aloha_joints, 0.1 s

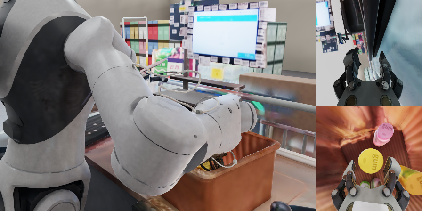R joints -127 -28 119 -120 -34 -47 46, 285 -303 83, 25 53 -81, 90 -44 -1, 87. L joints 112 -35 -95 -61 121 42 76, 270 461 61, 63 -75 -21, -6 22 -97, 56. Camera -317 -750 483, 66 70 -27, 72 -69 -1
[1.951, -0.609, -1.664, -1.059, 2.104, 0.740, 1.328, 0.46, -2.213, -0.485, 2.068, -2.103, -0.598, -0.828, 0.797, 0.72]

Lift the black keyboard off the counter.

[1.878, -0.608, -1.626, -1.023, 2.115, 0.720, 1.357, 0.36, -2.261, -0.476, 2.199, -2.154, -0.464, -0.828, 0.886, 0.72]
